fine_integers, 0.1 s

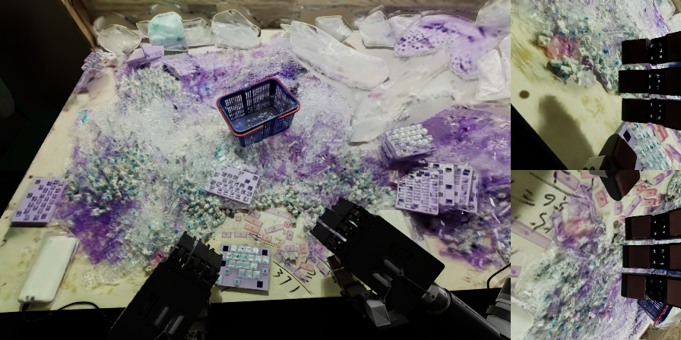R 327 -179 105, 1 85 -52, 99 5 11, 36, tips -22 92 161, -34 129 158, -38 149 133, -40 167 106. L 280 112 60, 19 -81 -56, -98 -15 -11, 31, tips -19 -100 155, -32 -131 149, -39 -149 123, -38 -168 97. Camera 215 1 619, 53 -3 -85, -3 -100 2
32677,-17917,10540,-15279,-17104,-9668,3576,-2220,9224,16060,-3391,12925,15768,-3822,14873,13252,-4042,16705,10644,27994,11209,6000,17639,-15968,10409,3148,-1922,-9994,15518,-3240,-13115,14898,-3925,-14870,12299,-3839,-16773,9723

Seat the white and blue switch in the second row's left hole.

32678,-17924,10531,-15284,-17101,-9663,3484,-2213,9224,16061,-3383,12918,15762,-3834,14844,13227,-4041,16705,10645,28273,11012,6579,17219,-16130,10570,3047,-1975,-9959,15582,-3242,-13067,14857,-3942,-14813,12256,-3848,-16737,9698
